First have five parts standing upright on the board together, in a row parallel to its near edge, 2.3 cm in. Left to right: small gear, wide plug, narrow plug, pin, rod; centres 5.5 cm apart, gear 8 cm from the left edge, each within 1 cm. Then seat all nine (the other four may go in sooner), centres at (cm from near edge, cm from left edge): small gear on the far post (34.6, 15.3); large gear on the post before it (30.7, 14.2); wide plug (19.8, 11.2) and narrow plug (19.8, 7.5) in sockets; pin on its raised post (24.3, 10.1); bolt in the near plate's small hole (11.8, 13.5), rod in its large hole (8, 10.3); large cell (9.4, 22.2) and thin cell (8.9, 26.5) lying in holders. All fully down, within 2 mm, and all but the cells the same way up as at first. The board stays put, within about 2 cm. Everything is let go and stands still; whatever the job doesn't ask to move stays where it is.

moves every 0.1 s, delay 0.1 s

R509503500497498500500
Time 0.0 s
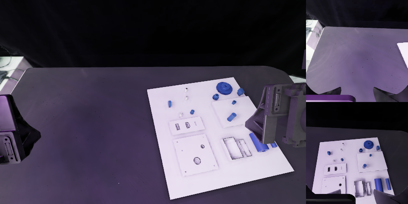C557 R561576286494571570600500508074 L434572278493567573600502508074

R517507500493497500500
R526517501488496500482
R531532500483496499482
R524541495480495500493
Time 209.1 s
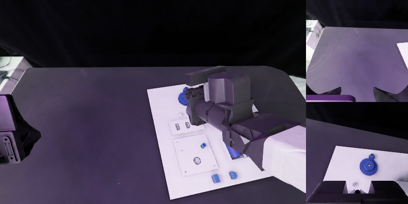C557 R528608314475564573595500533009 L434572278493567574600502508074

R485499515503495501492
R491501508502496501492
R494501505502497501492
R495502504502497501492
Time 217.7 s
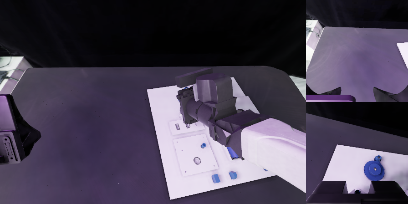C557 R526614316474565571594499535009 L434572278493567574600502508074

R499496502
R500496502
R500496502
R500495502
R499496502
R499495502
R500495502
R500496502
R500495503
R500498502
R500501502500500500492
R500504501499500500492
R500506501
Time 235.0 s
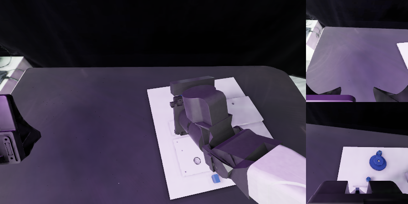C557 R520607306482561577598502522006 L434572278493567574600502508074

R508523493495503498494
R508523493495503498494
R508523492495503497494
R508523492495503497494
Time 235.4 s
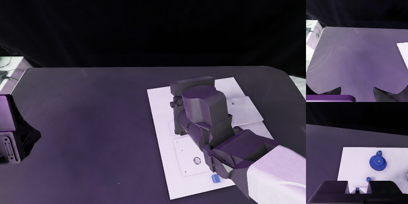C557 R519607306482561577598502521006 L434572278493567574600502508074

R508522493495503497494
R508522493495503497494
R508522493495503497494
R508522493494503497494
R508522493495503497494
R508520493495503498494
R507518493496503498494
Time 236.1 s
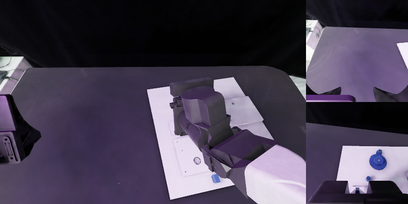C557 R520608306483562577598501521006 L434572278493567574600502508074

R506516494496503498494
R506515495496503499494
R506514495496503499494
R506514495496503499494
R506515495496503498494
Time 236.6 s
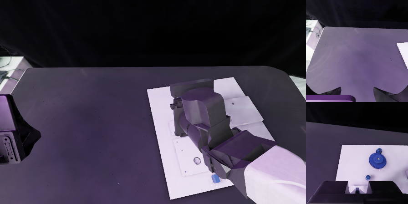C557 R520609305483562577598501521006 L434572278493567574600502508074

R506514495496502498494
R506515495496502498494
R506514495496502498494
R506514495496502498494
R506514495496502498494
R505514495496502498494
R508506495499501499494
R511496496501500501494
R511496495
R508494496
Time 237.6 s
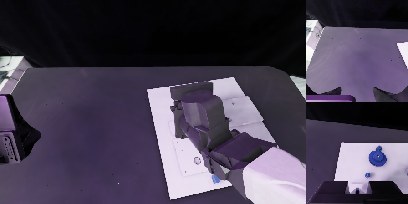C557 R521611304484564575598501520006 L434572278493567574600502508074

R507493498503499502494
R506495498503499501494
R506506498500499500494
R506513498498499499494
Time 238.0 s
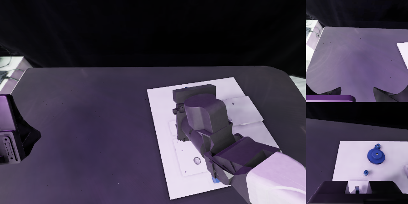C557 R522612303484563576598500520006 L434572278493567574600502508074

R505515499497499499494
R501516497497498499494
R497517494497497499494
R500513495498499499494
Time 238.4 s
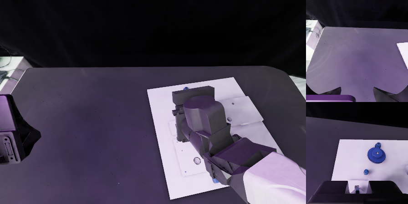C557 R522614303484564575598500520006 L434572278493567574600502508074

R502510497499502500494
R502501501501502501494
R499494504502501502494
R500495503
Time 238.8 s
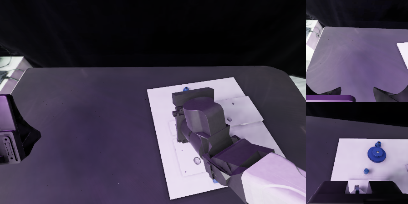C557 R522614303484564576598500520006 L434572278493567574600502508074

R500496503
R500496503
R500496502
R500496502
R500496503
R500496502
R500496502
R499496502
R500496502
R500496503
R500496503
R500496503
R496494504501499501494
R493492505500496500494
R493493505500496500494
R493493505500496500494
R495497503499497499494
R496499501498497499494
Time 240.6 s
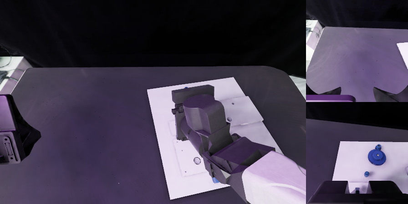C557 R522612304484562577598500521006 L434572278493567574600502508074

R499502501498499500494
R501504500499501500494
R502506499
R501506499
R501506499
R501506499
R501506499
R500506499
R500506498
R500506498
R501506499
R501506499
R500506498
R500506498
R500506498
R501506499
R501509498498501500494
R501512498497501500494
R501515497496501499494
R502517497496501499494
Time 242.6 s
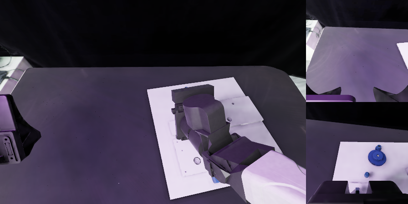C557 R521613304484563576598500520006 L434572278493567574600502508074

R502517497496501499494
R502517497496501499494
R502514497496501499494
R501511498
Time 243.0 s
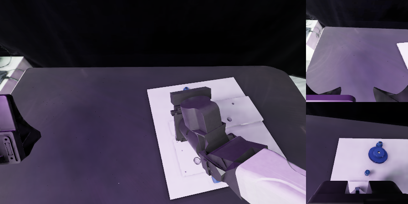C557 R522616304485565575598500520006 L434572278493567574600502508074

R501510499
R501509499
R501509500
R501509500
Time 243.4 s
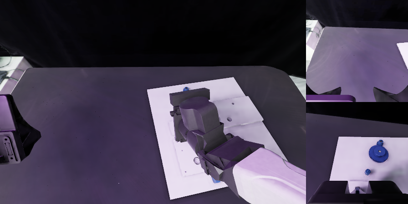C557 R522617304485565574598500520006 L434572278493567574600502508074

R501510499
R501511499
R501511498497501499494
R502511498
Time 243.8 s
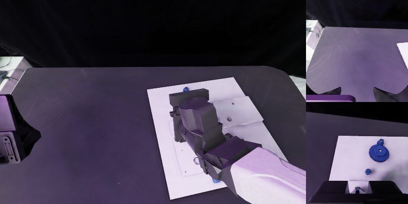C557 R521618304485565574598500520006 L434572278493567574600502508074

R502511498
R502511498
R502510498
R502511498
R502510498
R502510498
R502510498
R502510498
R502510498
R502510498
R502510498
R502510498
R501502499499500500494
R500495501501500501494
R500495501501500501517
R499496500501500501517
R499496500501500501516
R499496500
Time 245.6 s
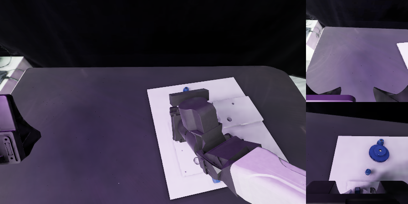C557 R521618304485565574598500520024 L434572278493567574600502508074

R500496501
R500496501
R500496501
R500496500
R499479502503500502500
R497463504504500502500
R497457503504500502500
